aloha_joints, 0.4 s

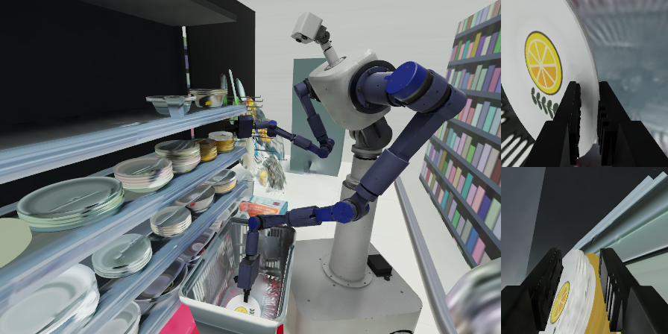R joints -83 93 130 -134 82 47 -1, 476 -435 98, 98 18 -6, 4 -52 -85, 22. L joints 30 99 -38 -39 6 73 -30, 429 287 -405, 14 36 -92, -34 -86 -39, 8. Camera 484 982 377, -9 -93 -34, -99 10 0
[0.527, 1.736, -0.664, -0.675, 0.101, 1.275, -0.529, 0.10, -1.457, 1.624, 2.269, -2.343, 1.424, 0.823, -0.009, 0.27]

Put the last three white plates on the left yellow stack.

[0.543, 1.714, -0.674, -0.776, 0.112, 1.349, -0.515, 0.00, -1.457, 1.624, 2.269, -2.343, 1.424, 0.823, -0.009, 0.27]
